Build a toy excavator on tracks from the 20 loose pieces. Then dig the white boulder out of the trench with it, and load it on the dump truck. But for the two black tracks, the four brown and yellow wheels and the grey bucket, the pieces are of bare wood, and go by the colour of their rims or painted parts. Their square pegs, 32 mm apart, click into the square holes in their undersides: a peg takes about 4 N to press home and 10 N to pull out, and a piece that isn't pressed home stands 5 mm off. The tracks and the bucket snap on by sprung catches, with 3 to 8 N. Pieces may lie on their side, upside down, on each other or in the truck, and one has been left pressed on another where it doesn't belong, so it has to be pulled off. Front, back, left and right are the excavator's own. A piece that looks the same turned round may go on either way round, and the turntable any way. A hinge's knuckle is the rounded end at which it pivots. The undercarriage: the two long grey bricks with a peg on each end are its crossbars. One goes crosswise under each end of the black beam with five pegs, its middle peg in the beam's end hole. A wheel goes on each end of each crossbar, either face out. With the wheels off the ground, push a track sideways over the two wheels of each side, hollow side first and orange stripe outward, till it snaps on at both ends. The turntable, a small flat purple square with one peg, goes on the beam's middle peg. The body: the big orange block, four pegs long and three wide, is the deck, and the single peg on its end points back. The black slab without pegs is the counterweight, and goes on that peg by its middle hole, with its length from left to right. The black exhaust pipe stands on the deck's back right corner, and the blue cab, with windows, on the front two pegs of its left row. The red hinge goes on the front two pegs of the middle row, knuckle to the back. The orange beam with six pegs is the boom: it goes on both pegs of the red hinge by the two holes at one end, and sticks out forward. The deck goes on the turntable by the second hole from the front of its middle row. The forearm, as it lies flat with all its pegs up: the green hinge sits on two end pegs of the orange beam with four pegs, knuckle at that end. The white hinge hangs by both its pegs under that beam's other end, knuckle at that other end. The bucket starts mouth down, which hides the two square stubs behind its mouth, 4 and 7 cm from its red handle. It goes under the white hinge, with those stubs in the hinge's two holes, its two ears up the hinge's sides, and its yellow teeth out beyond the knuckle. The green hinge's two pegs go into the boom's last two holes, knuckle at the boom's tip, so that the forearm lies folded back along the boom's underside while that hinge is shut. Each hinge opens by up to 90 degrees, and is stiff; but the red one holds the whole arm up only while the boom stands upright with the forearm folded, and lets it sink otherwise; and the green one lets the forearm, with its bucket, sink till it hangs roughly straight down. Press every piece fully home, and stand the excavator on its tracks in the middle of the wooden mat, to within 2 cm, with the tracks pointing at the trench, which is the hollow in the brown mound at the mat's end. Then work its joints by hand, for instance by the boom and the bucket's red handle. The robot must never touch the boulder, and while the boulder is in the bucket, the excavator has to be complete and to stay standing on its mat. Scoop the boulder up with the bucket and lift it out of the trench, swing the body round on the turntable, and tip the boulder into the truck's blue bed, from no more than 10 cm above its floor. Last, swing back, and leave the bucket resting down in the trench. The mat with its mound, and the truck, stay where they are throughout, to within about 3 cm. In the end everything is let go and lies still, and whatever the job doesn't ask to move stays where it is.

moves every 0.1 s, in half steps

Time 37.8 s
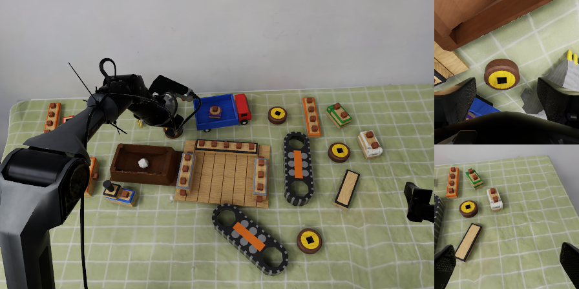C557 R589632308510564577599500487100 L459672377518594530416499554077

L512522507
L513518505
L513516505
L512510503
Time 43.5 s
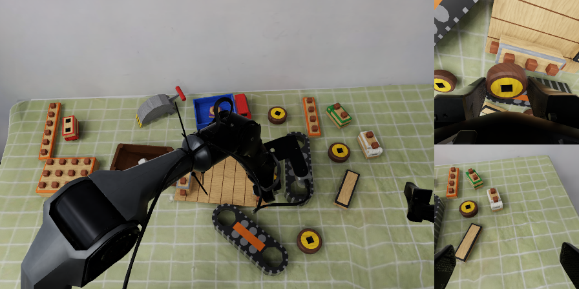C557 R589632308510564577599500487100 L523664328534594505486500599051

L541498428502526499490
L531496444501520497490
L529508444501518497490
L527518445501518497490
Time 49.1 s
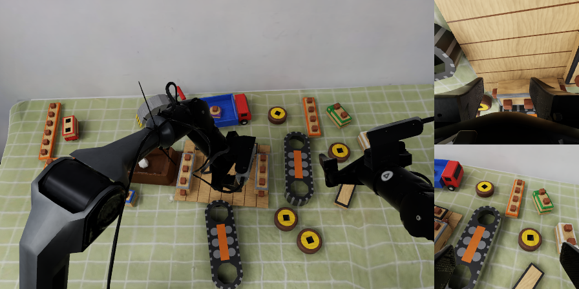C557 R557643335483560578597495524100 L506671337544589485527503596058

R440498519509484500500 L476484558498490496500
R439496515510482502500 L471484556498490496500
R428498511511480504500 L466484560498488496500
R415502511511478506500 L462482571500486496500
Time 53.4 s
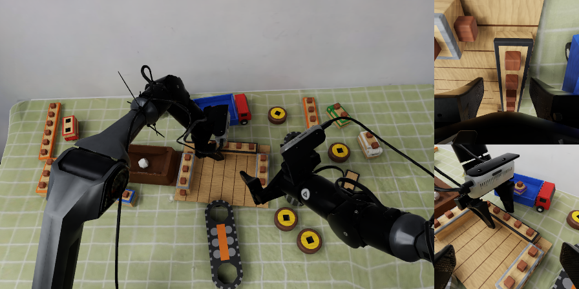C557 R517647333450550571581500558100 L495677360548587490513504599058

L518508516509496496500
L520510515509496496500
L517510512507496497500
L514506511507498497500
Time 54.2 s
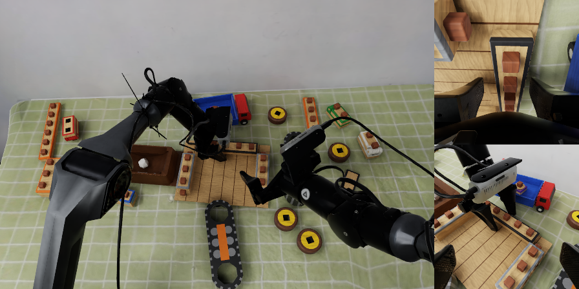C557 R517647333450550571581500558100 L497678360549587491513503599058

L509498509505498497500
L505498506
L504498505
hold
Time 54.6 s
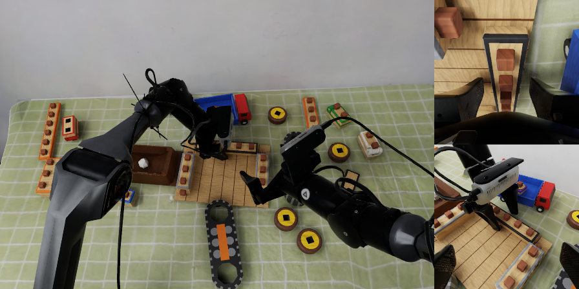C557 R517647333450550571581500558100 L498678361550586493512501599058

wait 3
L500500500
L500502500
L500502500500500500460
L500502500500500500460
L500504500500500500475
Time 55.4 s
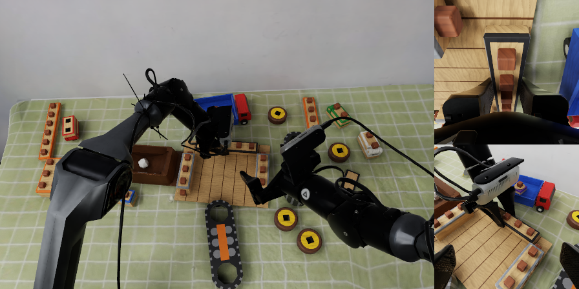C557 R517647333450550571581500558100 L498678361550586493512501599031

L498502501500500500488
L500504500500500500488
L499502498500500500488
L499486498
L498468496
L496438491502500499490
L492408488507500497490
L482390466510500498490
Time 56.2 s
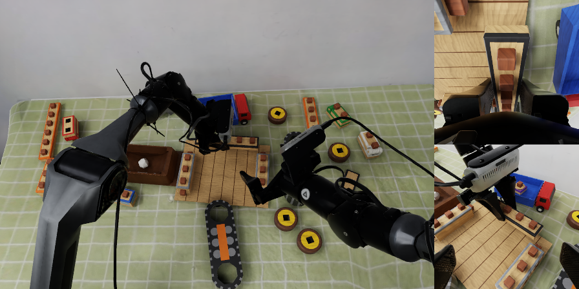C557 R517647333450550571581500558100 L498669361551586496512497599031

L470390446512500497490
L463430429504500500490
L463468431499500503490
L467492438495498503490
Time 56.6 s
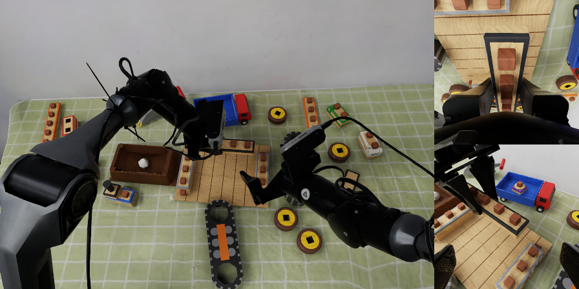C557 R517647333450550571581500558100 L494659349551586496513497599031

L471500452495498503490
L477506464496498502490
L482510475
L484510481498498501490
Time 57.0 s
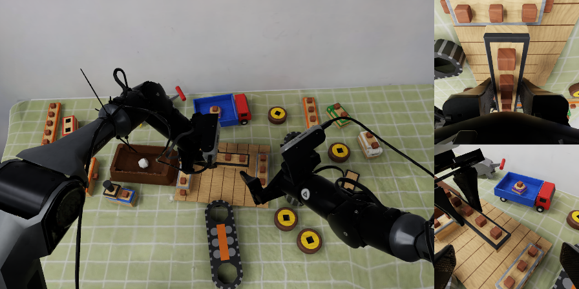C557 R517647333450550571581500558100 L491661342550586494513500599031

L486510484
L487502491
L491502495
L494506501
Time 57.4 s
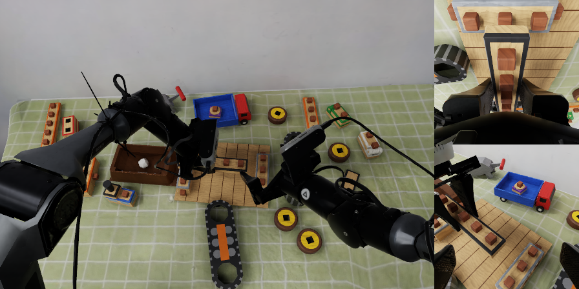C557 R517647333450550571581500558100 L490663340550587494513500599031

L495508503
L494512501
L493512499
L493510499
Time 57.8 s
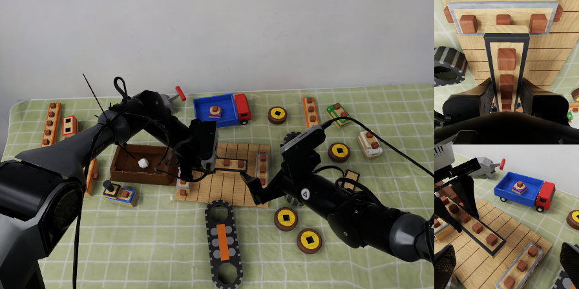C557 R517647333450550571581500558100 L490664341550586495513498599031

L494506501
L493506499
L493504499
L493504499
L494504501
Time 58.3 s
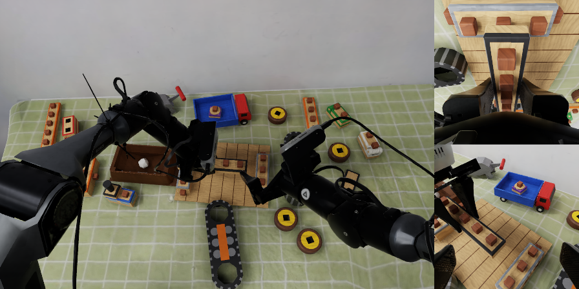C557 R517647333450550571581500558100 L489665341550586495513499599031

L496502500
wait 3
L499504498496500500490
L498510496
L497512495
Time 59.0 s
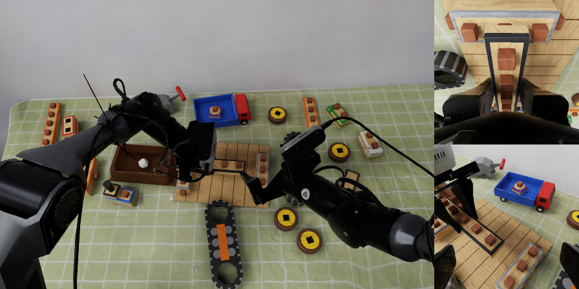C557 R517647333450550571581500558100 L489666341550586494512500599031

L500510496
L500506496
L502504499
hold
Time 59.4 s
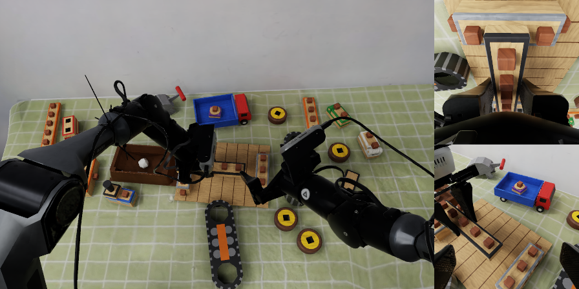C557 R517647333450550571581500558100 L489667340550586493512501599031

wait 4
L502500504
L502502504
L502504504
L502504504
L502506504
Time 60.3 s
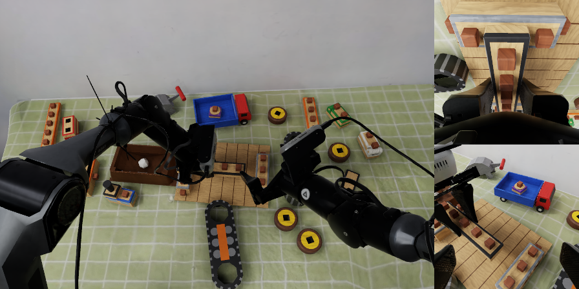C557 R517647333450550571581500558100 L489668340550586493512501599031

L501506502
L501506502
hold
hold
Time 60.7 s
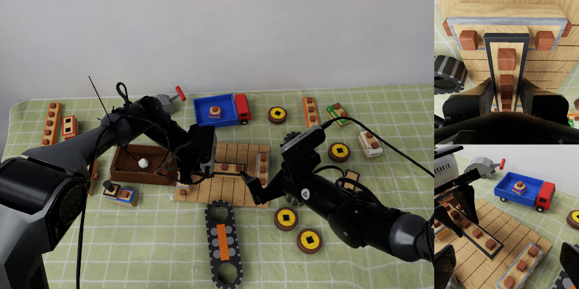C557 R517647333450550571581500558100 L489669341550586493512501599031

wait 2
L500502500
L501506502
L501510502
L500514500498500501490
L497522495496500502490
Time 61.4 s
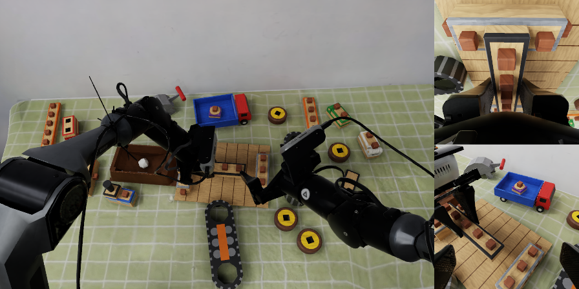C557 R517647333450550571581500558100 L489669341550586493512501599031

L496528491493500503490
L496528491493500503490
L496526491495500503490
L495522494
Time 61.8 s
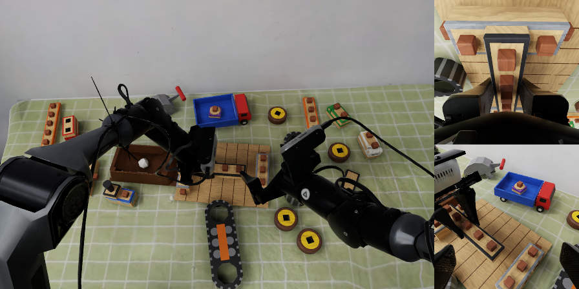C557 R517647333450550571581500558100 L489670341550586493512501599031

L495518494
L496518491
L498508496496500502490
L500498500500500500490
L501492502
L500488504
L499488503
L501490502
L501490502
L501490502
L499490503
L499490503
L501490502
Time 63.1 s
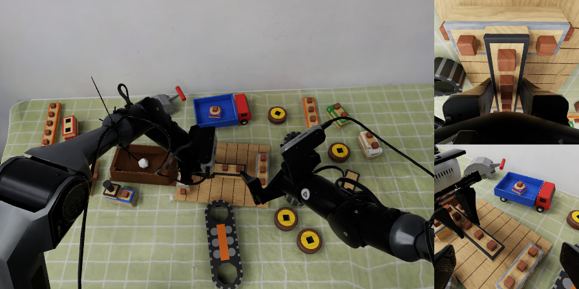C557 R517647333450550571581500558100 L489670341550586493512502599031

L501492502
L500494500
L500496500
hold
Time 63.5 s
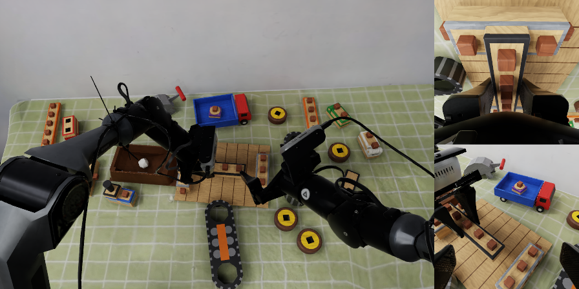C557 R517647333450550571581500558100 L489670341550586493512502599031

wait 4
R511516495 L501486502
R522530490500502500500 L501474502
R536552477499504498500 L514462502
R547566469497506499500 L528458503
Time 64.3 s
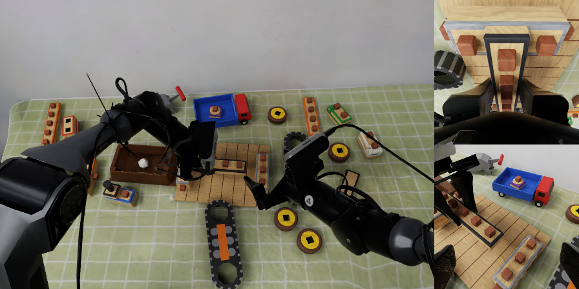C557 R520652331450549571582500557100 L490666342550586493512501599031

R542554472 L528466503
R539544471 L539474499499500498490
R534538469498504501500 L546480499
R533538467 L548484500
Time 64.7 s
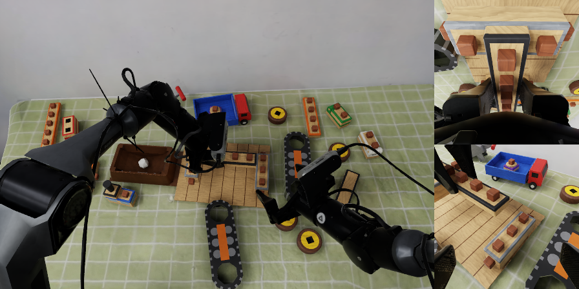C557 R526659327452550572583500555100 L496660343551586494512500599031

R530532470 L543492498499500498490
R520520482 L534510497
R510512489 L525520497
R506508493 L522524499
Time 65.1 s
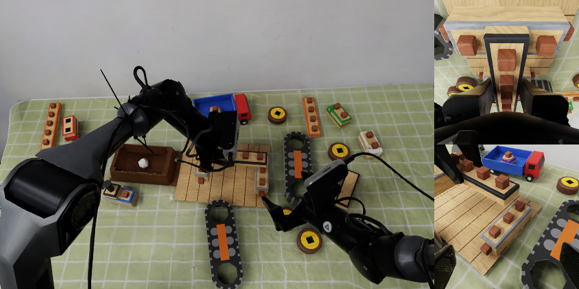C557 R528661325453549573584500554100 L501660342551586493513500599031

R506508493 L519524502
R506508493 L515524504
R505508491 L511526504
R504506494 L507526506
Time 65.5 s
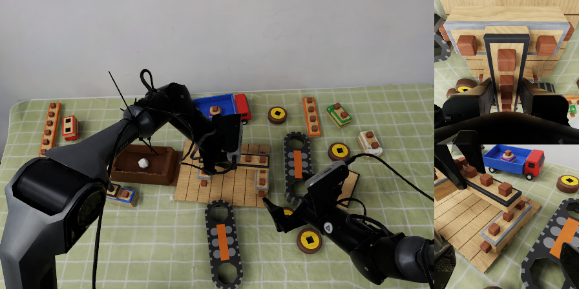C557 R529662324453550573584500555100 L502662342551586492513501599031

R503504496 L506522504
L504520500
L505516497
L505514497
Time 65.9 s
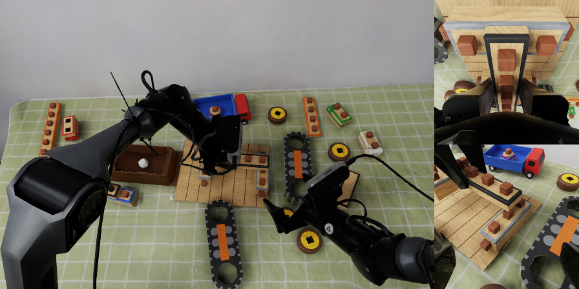C557 R529662324453550572584501555100 L502663342551586493513501599031

L505514497
L506514499
L505512497
L504508498
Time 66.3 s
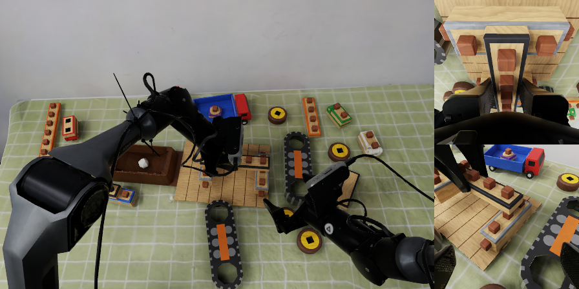C557 R529662324453550572584501555100 L503664342551586493512501599031

hold
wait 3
L500506500
L501510502502502499490
L501514502
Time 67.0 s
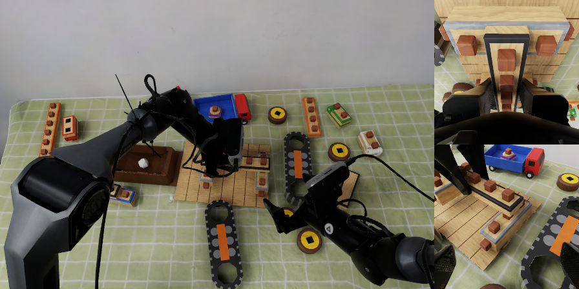C557 R529662324453550572584501555100 L503666342551586493512501599031

L501516502
L500510500
L500506500
hold
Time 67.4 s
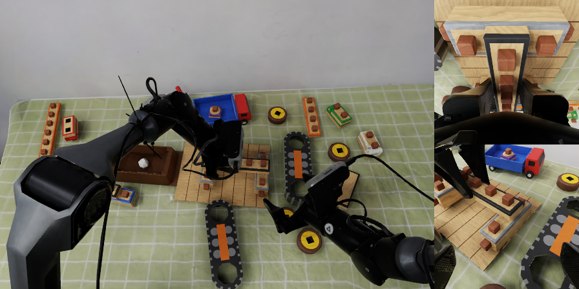C557 R529662324453550572584501555100 L503667342551585493513500599031

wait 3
L499502498
L499506498
L500506500
L500506500
L500506500
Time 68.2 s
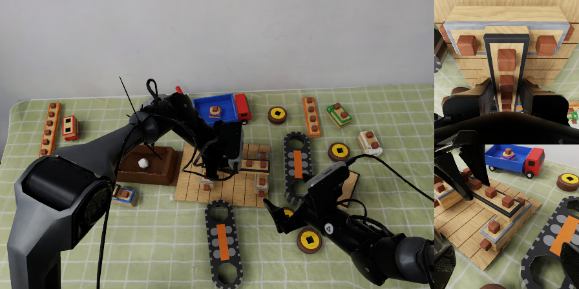C557 R529662324453550572584501555100 L503668342552585493513500599031

L500506500
hold
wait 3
L498504501
L497510499
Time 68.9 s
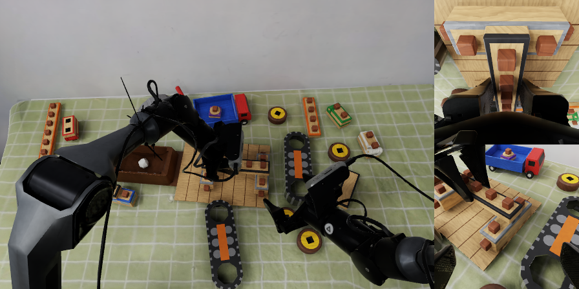C557 R529662324453550572584501555100 L503669342552585493513500599031

L492526493496500506490
L486542489493502508490
L480558481490502511490
L473574475487504515490
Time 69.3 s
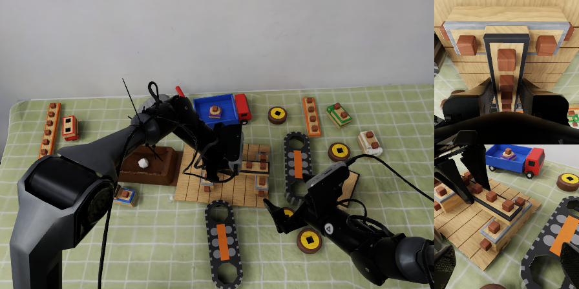C557 R529662324453550572584501555100 L503670342552585493513500599031

L476566476487504515490
L476564476489504514490
L476562478488502512490
L476562478488504512490
L488534488494502507490
L497504499501500502490
L500496500500500500490
L500490500
L500492500
L499492503
L498496501
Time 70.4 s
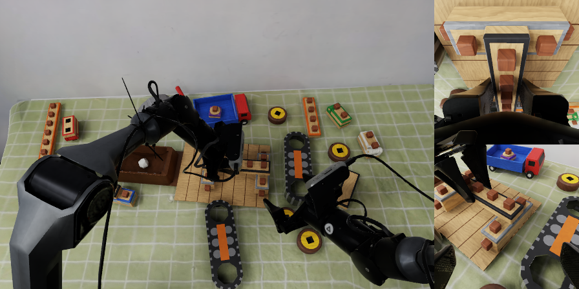C557 R529662324453550572584501555100 L503669342552585493513500599031

hold
hold
hold
hold
hold
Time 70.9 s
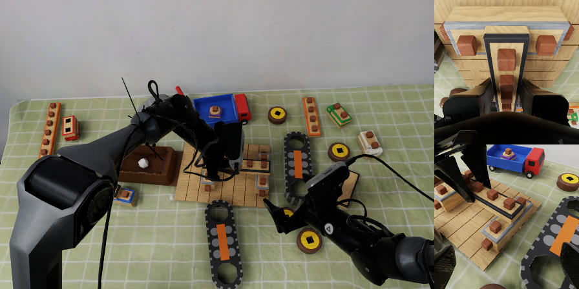C557 R529662324453550572584501555100 L503669342552585493512501599031

hold
L497504499
L496508497498502501490
L490526493495502504490
L486540489493502508490
L484548485491502509490
L481552482491504509490
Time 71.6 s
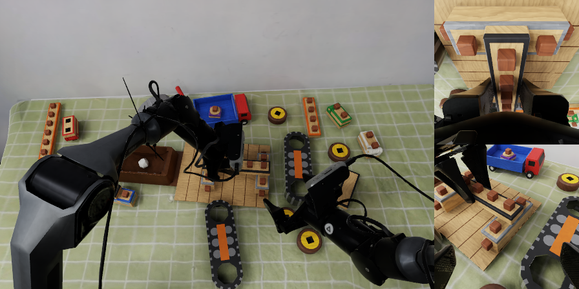C557 R529662324453550572584501555100 L503670342551585493512501599031

L480556481489504510490
L479558479490504511490
L476562476488504512490
L475568474486504513490
L472572473486504513490
L471576471486506513490
L470576470484506514490
L471576471484504514490
L471576471484504514490
L471574471484504514490
L471574471484504514490
L471574471486506513490
L471576471486506513490
L471576471484504514490
L471574471484504514490
L471574471484504514490
L471574471486504513490
L484540485492504506490
L497504499500500500490
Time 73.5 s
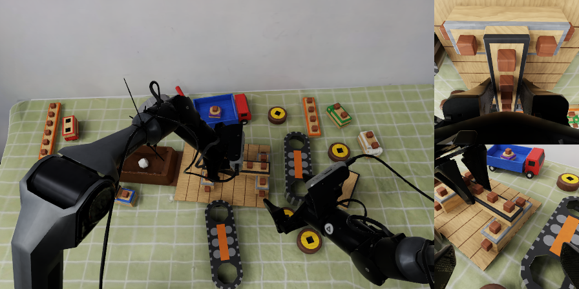C557 R529662324453550572584501555100 L503670342551586493513501599031

L500494500499500498490
L501484502501500497490
L501488502
L501490502
L501490502
L500490500
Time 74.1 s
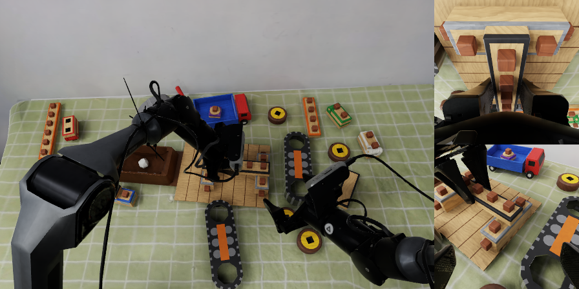C557 R529662324453550572584501555100 L503670342551586493513501599031

L500490500
L501490502
L501490502
L501492502
L501492502
L501492502
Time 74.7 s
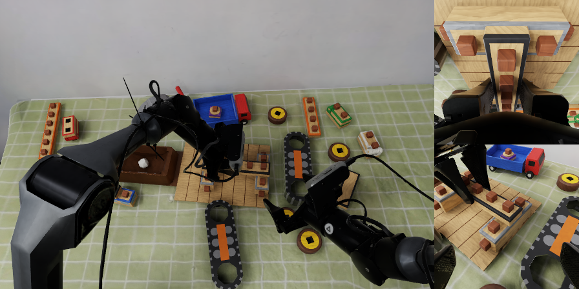C557 R529662324453550572584501555100 L503670342551586492513501599031

L501496502
hold
hold
hold
R497506504492502497478 L499480503
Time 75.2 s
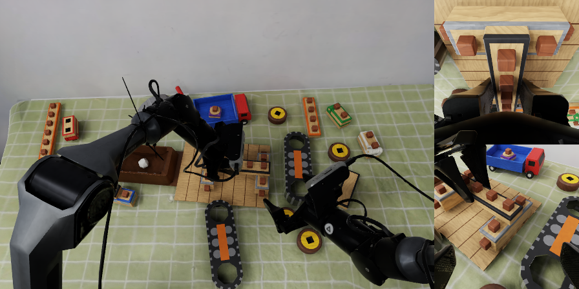C557 R529662324453550572584501555094 L503669342551586492514501599031

R495514509485502496478 L496462502
R493522512472506491490 L479460516511498508490
R489522514464508490500 L457468531522496514490
R489520510459508488500 L438480547532494521490
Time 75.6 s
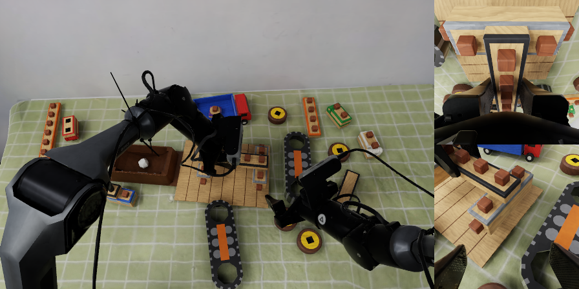C557 R528666326458563565585504552079 L501662344548587498514495599031

R490514502457510487500 L425490557538494524490
R494504501472508491500 L443500544528494518490
R495500494472508491500 L443496544530494517490
R495496489469508490500 L438490547535496519490
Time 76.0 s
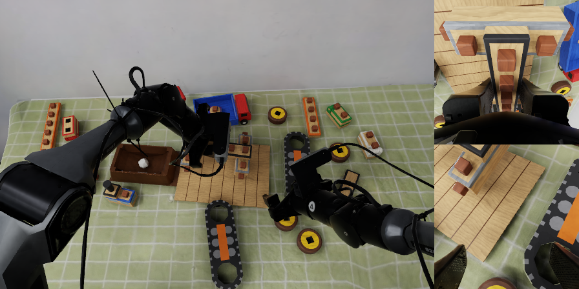C557 R528669326465577554588508546079 L491660351540591513514480597031

R495494485462510489500 L431478554541498523490
R496492478459510488500 L424470560547498525490
R498494472458512486500 L426464559547500525490
R500496467457514485500 L429460555546500523490
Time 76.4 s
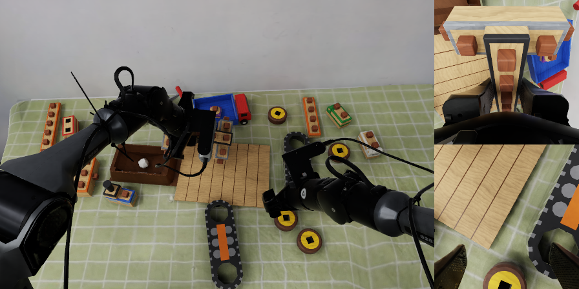C557 R527668323474589538592511539079 L480655358528590534518460590031

R505498463459514484500 L434456553548504522490
R508502461458514480500 L437452549548504522490
R512500459459512477500 L442448547548508522490
R513498457460512477500 L447444542548510522490
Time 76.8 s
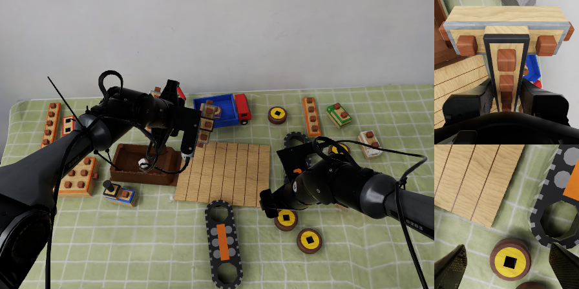C557 R529668318485597519595509529079 L471648365520582554527443577031

R516492455462514476500 L453442537549512519490
R516488455461514474500 L461440534549514519490
R513488467474510481500 L471440527548518517490
R509492481483504488500 L479438521546520518490
